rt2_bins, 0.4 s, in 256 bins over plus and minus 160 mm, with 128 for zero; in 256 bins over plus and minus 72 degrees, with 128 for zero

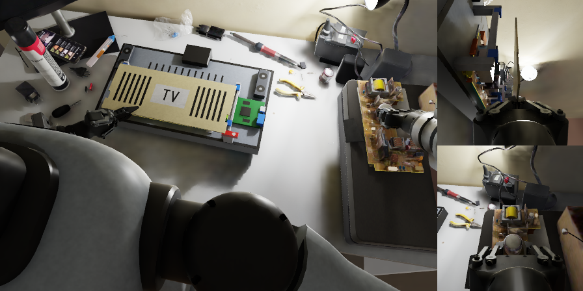R 409 -532 182, 65 6 -76, 10 -99 0, 34. L 340 70 138, 60 -80 0, 0 0 100, 3. Camera -36 -206 865, 39 7 -92, 17 -99 0

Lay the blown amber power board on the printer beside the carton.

0 132 128 131 128 126 128 255 128 128 128 128 128 128 255
